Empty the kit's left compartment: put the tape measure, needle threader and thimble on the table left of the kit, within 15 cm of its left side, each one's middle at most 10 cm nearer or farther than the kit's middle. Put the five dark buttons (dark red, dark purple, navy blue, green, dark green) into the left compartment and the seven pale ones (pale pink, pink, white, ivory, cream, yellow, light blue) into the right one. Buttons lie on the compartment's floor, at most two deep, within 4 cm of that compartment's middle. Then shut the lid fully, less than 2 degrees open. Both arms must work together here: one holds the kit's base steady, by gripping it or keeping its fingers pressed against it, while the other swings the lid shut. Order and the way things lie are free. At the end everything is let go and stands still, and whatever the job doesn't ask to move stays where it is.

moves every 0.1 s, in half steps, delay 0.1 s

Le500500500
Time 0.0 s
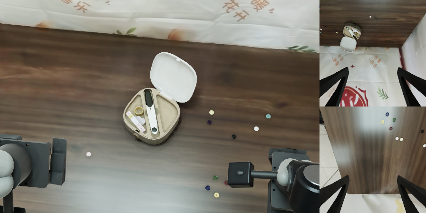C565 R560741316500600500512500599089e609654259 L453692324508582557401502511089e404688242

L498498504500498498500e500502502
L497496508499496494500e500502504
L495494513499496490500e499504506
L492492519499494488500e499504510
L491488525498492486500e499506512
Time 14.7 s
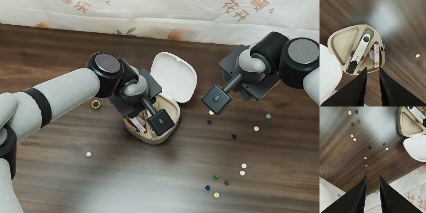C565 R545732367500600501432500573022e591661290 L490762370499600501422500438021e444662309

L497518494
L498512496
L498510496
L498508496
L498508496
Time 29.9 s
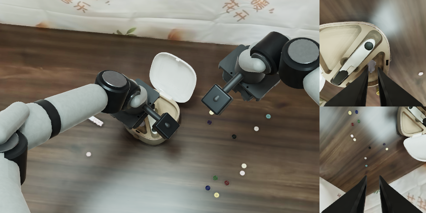C565 R545732367500600501432500573022e591661290 L490772369500600502437501422012e445668310

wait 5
L500498500
L500496500
L496484502498498500500
L493472507498496500500
L473464529500486500500
L453458551502476500500
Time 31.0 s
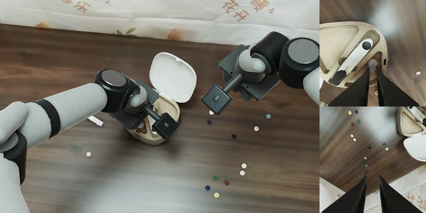C565 R545732367500600501432500573022e591661290 L488770369499600499439499421012e446668310

L443470569504468500500
L435488569502466500500
L453526549500474500500
L478558523498486500500
L502566504
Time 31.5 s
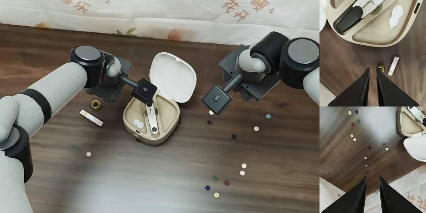C565 R545732367500600501432500573022e591661290 L474772383498600501459500409012e448671311

L510556501
L509526505
L505508508
L501496510
L503492510
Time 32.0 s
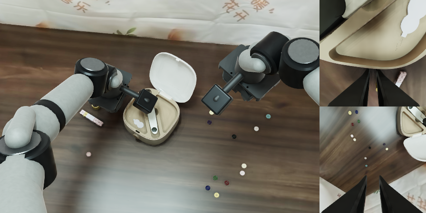C565 R545732367500600501432500573022e591661290 L475780383498600499459499409012e453678312

L501492508
L499492508
L499492508
L501492508
L501492508
L498496504
L500496504
L500496504
L498496502
L500498502
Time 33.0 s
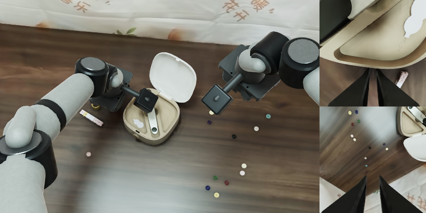C565 R545732367500600501432500573022e591661290 L475780383498600500459500409012e453677312

hold
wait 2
L500484500
L500466500
L509434491502510500500
L517418476500518500500
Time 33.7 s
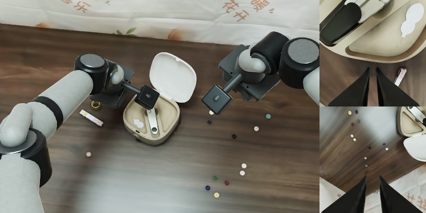C565 R545732367500600501432500573022e591661290 L477773383500600501457501410012e450673312

L534422460500532500508
L543432451500542502508
L546464445500542502505
L541488451500536502500
L519504472500520502500
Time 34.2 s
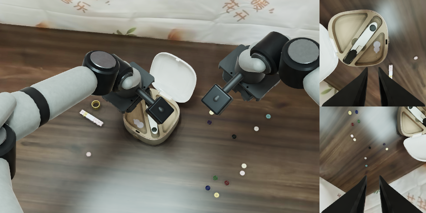C565 R545732367500600501432500573022e591661290 L489760371500600502431501428019e443662309

L503510488498508502500
L496512498
L496518500
L500520498
L503520494
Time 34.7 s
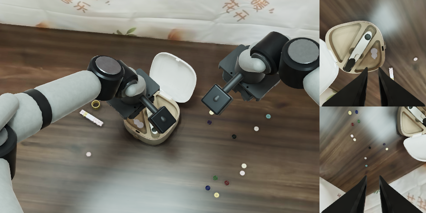C565 R545732367500600501432500573022e591661290 L489763370499600501429500430019e444662309

L502514496
L498508498
L498506496
L500506496
L500506498
L500506498
L500504498
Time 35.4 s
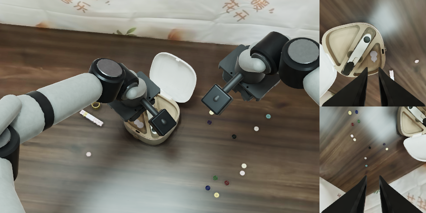C565 R545732367500600501432500573022e591661290 L489764369499600501428500430019e444663310

hold
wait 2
L500512498500498500500
L500522496
L499534494500498500500
L498538496
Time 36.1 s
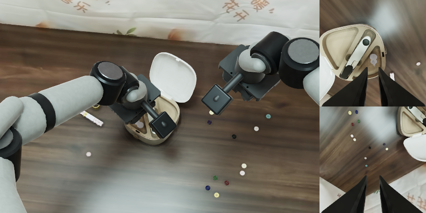C565 R545732367500600501432500573022e591661290 L490768369500600501428500430019e445665310

L500528498
L502516498
L502506500
L498504500
L498504500
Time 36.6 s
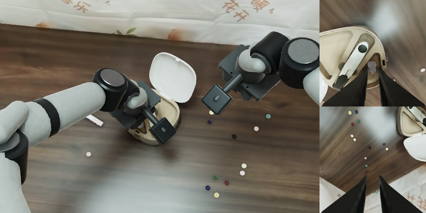C565 R545732367500600501432500573022e591661290 L489772369499600501428500430018e446668310

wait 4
L498504500
hold
L498504498
L498504498
L498504498
L498502498500498500493
L498502498500498500493
L500502498500498498495
hold
L502498498
L500498496
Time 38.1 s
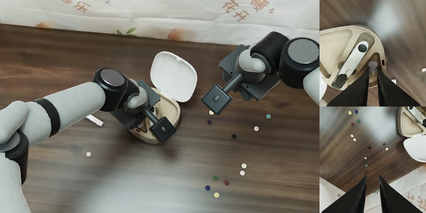C565 R545732367500600501432500573022e591661290 L489772369499600502429501430013e446668310

L496486500
L490474505500496500500
L473462527500484500500
L459456551500476502500
L445470568500470502500
L439490569500468502500
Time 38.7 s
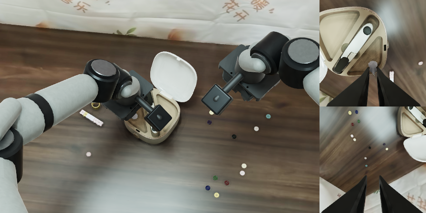C565 R545732367500600501432500573022e591661290 L481766377499600502440501420013e446668310

L461528545498476498500
L484562518496488498500
L502570500
L512560497
L512530501
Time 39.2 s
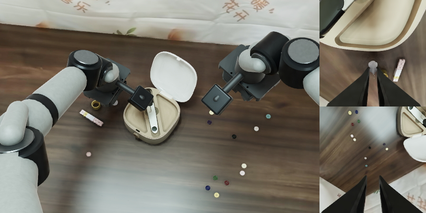C565 R545732367500600501432500573022e591661290 L474778384498600501450500413013e452675312

L512512503
L506498503
L503494506
L502494504
L502494504
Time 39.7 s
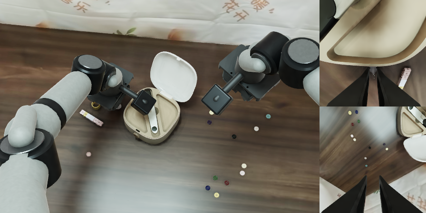C565 R545732367500600501432500573022e591661290 L475780384499600501450500414013e454678313

L504494504
L504494504
L502494504
L502494502
L502496502
hold
L500498500500498500510
L500498502500500500510
L500490502500500500506
L500484500
L492472483
L478466464500502502500
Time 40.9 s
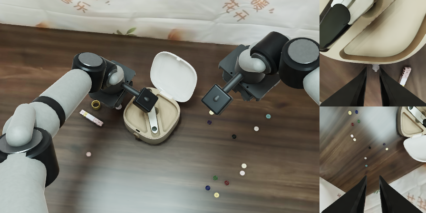C565 R545732367500600501432500573022e591661290 L477776383500600501449501414022e450674311

L457470436500504502506
L445472422502506502506
L439486404500506502500
L439494400500506502500
L448502413500506500500
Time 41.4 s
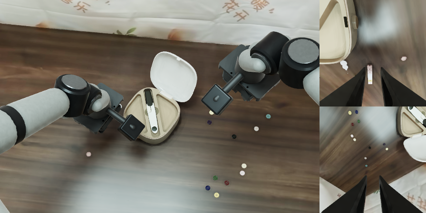C565 R545732367500600501432500573022e591661290 L468772361500600501443500418027e434663304

L458508428502504500500
L474510461
L488512481
L496510496
L496508498
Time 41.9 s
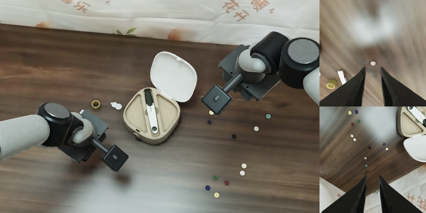C565 R545732367500600501432500573022e591661290 L462774351500600501441501419027e428659299

L496508498
L496508496
L498506496
L498506498
L498506498
L498504498
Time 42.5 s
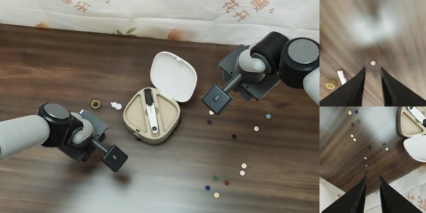C565 R545732367500600501432500573022e591661290 L462774351500600501441501419027e428660299

hold
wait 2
L500508500
L498516502
L500526500
L502528500
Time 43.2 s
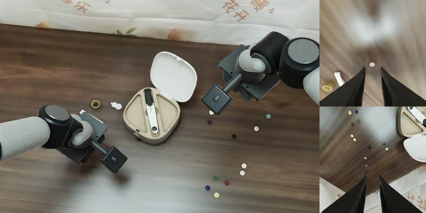C565 R545732367500600501432500573022e591661290 L461777351499600501442500419027e428661300

L506520499
L506512499
L504506500
L504506502
L504506500
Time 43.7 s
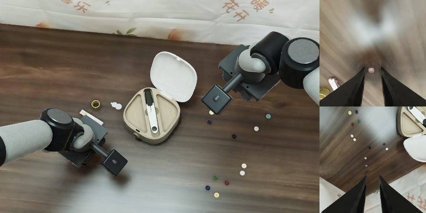C565 R545732367500600501432500573022e591661290 L461780351499600501441500419028e429664300

L504506500
L504506500
L504506500
L504506500
L504506500
L504506500
L504506500
L504504500498502500478
L504502500500502500478
L500500500500500500500
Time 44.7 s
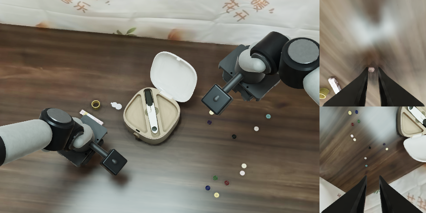C565 R545732367500600501432500573022e591661290 L461780351499600501441500419009e429664300

L500500500500500500509
L500500498500500500509
L502500500500500500507
hold
hold
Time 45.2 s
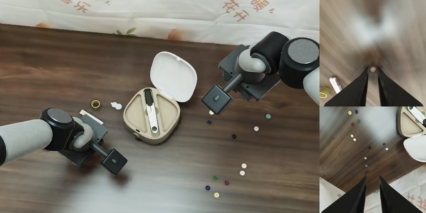C565 R545732367500600501432500573022e591661290 L461780352499600502441501419017e429664300

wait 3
L500500498500500500490
L500500498500500500490
L500496500
L500496500
L504480502
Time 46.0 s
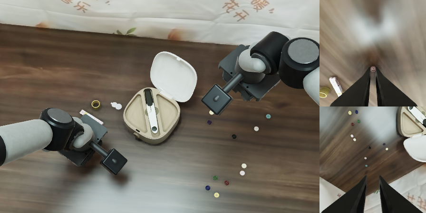C565 R545732367500600501432500573022e591661290 L461780352499600502441501419009e429662300

L510468503
L538452520502500498500
L564444533504498496500
L602446545505500493500
L629444558509502491500
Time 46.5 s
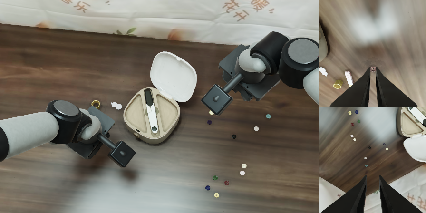C565 R545732367500600501432500573022e591661290 L474769358501600505442504419009e434661303

L641462561509502491500
L639480557507502493500
L626496553505502493500
L615510538503502494500
L579514525
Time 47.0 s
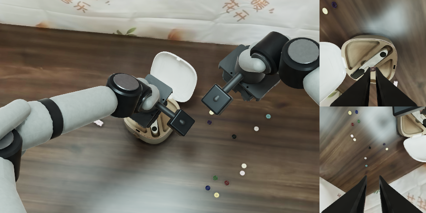C565 R545732367500600501432500573022e591661290 L505766372507599512441514420009e447665310

L554510514500502498500
L527504505
L506502501
hold
hold
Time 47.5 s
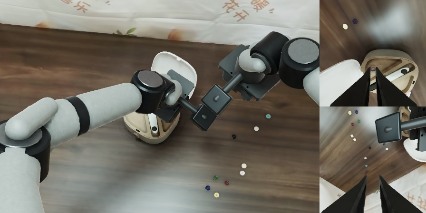C565 R545732367500600501432500573022e591661290 L510766374508599513441515421009e453669312

L498504500
L496508502
L496514502
L500518500
L504516498
Re494486501 L504512500
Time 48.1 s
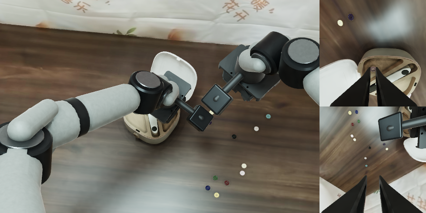C565 R545732367500600501432500573022e591661290 L508770374506599512441513420009e454671312

Re494484503 L504504502502500498506
L506500501502500498506
L504488502502500500505
L502480500
R500496500 L500468498
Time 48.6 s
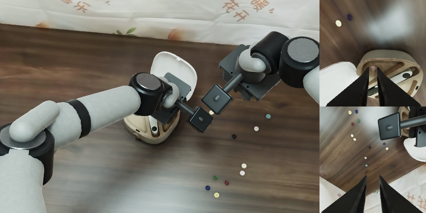C565 R545732367500600501432500573022e590659290 L509769374507599513441515421014e453670312

R500492500 L492458503500500498500
R502498498500506500506 L464470500500508498500
R503506494500512500506 L441484496502518498500
R507544487500522500500e500502498 L407494494502526498500
R508578485498530500500e498518500 L389492494504530496500
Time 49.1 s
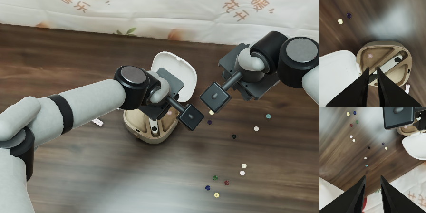C565 R544733367499600502437498578027e590661291 L501764373512599511432516428014e445664310

R512610483498534500500 L371466496503534494500
R508628483498534500500 L360444493503538492500
R504638481498524500500 L355416498503540492500
R502636484498518500500 L347404499503538494500
R501612490498510500500 L360392503503536492500
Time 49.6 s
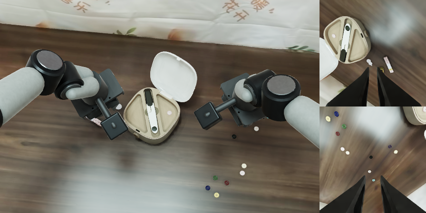C565 R547763364499600502459498591027e588671291 L468751369522597505412522457014e431656303

R499590492 L369390498503536492500
R498552496 L389402496501532494500
R496520502 L407412494499526494500
R499500506 L437438495499518494500
R502500504 L461462494498512496500
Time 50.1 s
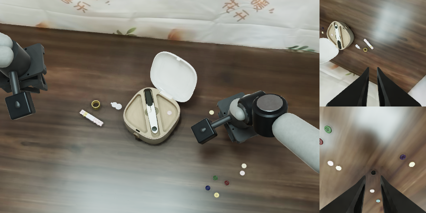C565 R546775363498600500460499592027e584680293 L441725370528596501406528481014e427650300

R506502499 L483492488496506498500
R506502499 L500502496
R506502499 L504500500
R506500501 L504500500
R504500500 L504500500
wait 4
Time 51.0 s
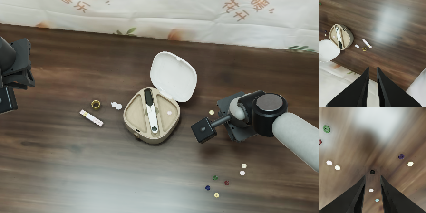C565 R546775363499600500460499592027e584680293 L439725368529596498405528484014e427650300

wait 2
R502508500
R504518502
R506528499
R498532496
R490524497
R492516499
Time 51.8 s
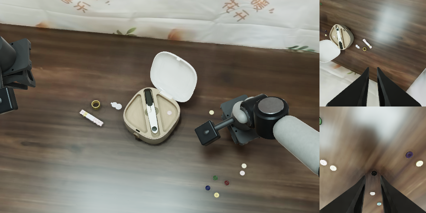C565 R549780363500600501460499592027e583682293 L439725368529596498405528484014e427650300

R492508501
R494506499
R494506499
R494506499
R494506499
R494506499
R494506499
R496506498
R494506499
R494506499
R494504499500500500480
R496502498500502500480
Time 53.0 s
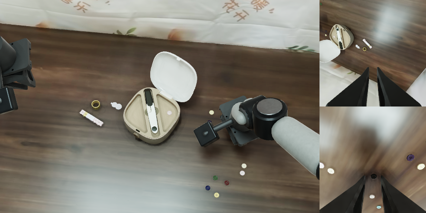C565 R548781363500600500460500592019e582683293 L439725368529596498405528484014e427650300

R494498499500500502489
R494496499
R494486499
R494476499
R470460501502502502500
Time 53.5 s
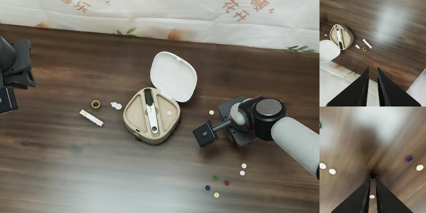C565 R547779363499600501459498591009e582682293 L439725368529596498405528484014e427650300

R446450504504502502500
R404446507506500503500
R374448510507498505500
R344456509509496509500
R336464508509496509500
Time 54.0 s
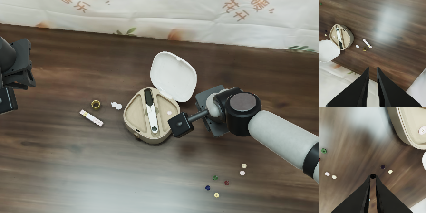C565 R527767366498600508462491592009e577680296 L439725368529596498405528484014e427650300

R342484507509498507500
R348496509509498507500
R382512503507498505500
R403516501505498506500
R444510500
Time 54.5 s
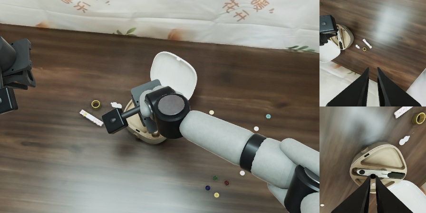C565 R495766368493598516460482590009e560685302 L439725368529596498405528484014e427650300

R474506499
R492502499
hold
hold
hold
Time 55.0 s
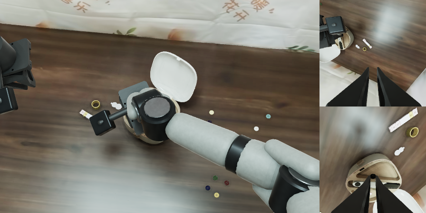C565 R492767368493598516460482590009e555686303 L439725368529596498405528484014e427650300

R496504504
R493508509502502500500
R493516507
R488518503
R490516501
R494512501
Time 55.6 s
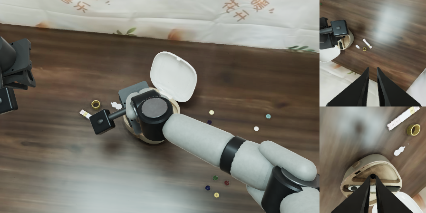C565 R492770370494598517462482591009e553688303 L439725368529596498405528484014e427650300

R494506499498500502507
R496502498498500502507
R494488499500500500505
R494476497
R510468485498500500500
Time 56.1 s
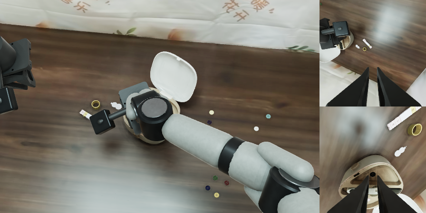C565 R491770370493598518462481591015e555687302 L439725368529596498405528484014e427650300

R529466475494498501500
R575488453491500495509
R602502439489502493509
R620508420485502494505
R632506415485504492500
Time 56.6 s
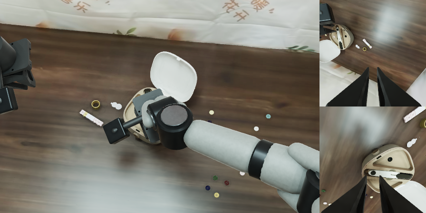C565 R505765358494599512460487591023e570682298 L439725368529596498405528484014e427650300

R634506417487504491500
R626508418487502493500
R605522430489502495500
R586532442492500497500
R548536463494500499500
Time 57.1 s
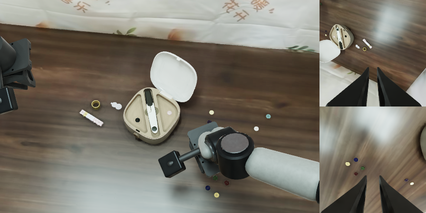C565 R533769341500600504461497592023e589676288 L439725368529596498405528484014e427650300

R517538476
R501528488
R499520494
R496508496
R494504499
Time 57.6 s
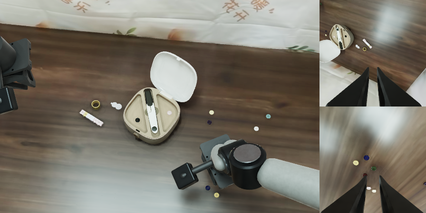C565 R536775337500600501462499592023e592677286 L439725368529596498405528484014e427650300

R494502499
R496502498
hold
R498502498
hold
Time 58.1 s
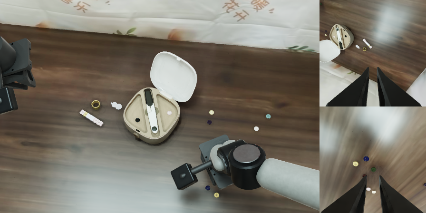C565 R536775337500600501462499592023e591678286 L439725368529596498405528484014e427650300

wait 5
R496508498
R492516497
R492524497
R496528496
R500522498
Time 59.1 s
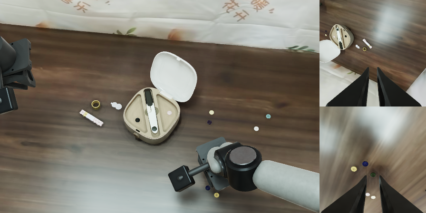C565 R535779337500600501461499592023e590680286 L439725368529596498405528484014e427650300

R498512496
R498506498
R500506498
R502504498500500500485
R500502498498500500485
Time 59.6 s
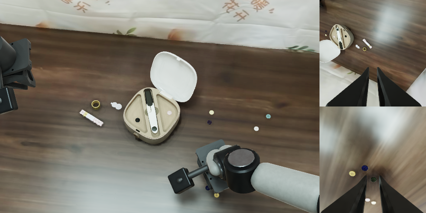C565 R535781336500600500461500592017e589682287 L439725368529596498405528484014e427650300

R500498502502500500492
R498492502e502496500
R496476502
R492464503
R471450525502502502500
